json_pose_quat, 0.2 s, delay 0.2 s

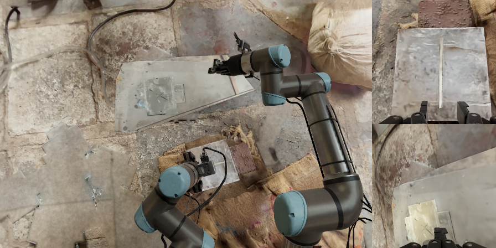R 855 -45 186, 17 64 -75, -18 -73 -66, 0. L 465 54 241, 5 -25 -97, -98 -18 0, 40. Camera 499 93 1202, 14 -1 -99, -9 -100 0
{"right": {"position": [0.855, -0.045, 0.186], "rotation": [0.350, -0.929, 0.114, -0.047], "gripper": 0.000}, "left": {"position": [0.465, 0.054, 0.241], "rotation": [0.081, 0.763, -0.634, 0.097], "gripper": 0.040}}

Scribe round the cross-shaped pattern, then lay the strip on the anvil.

{"left": {"position": [0.463, 0.067, 0.312], "rotation": [0.081, 0.763, -0.634, 0.099]}}
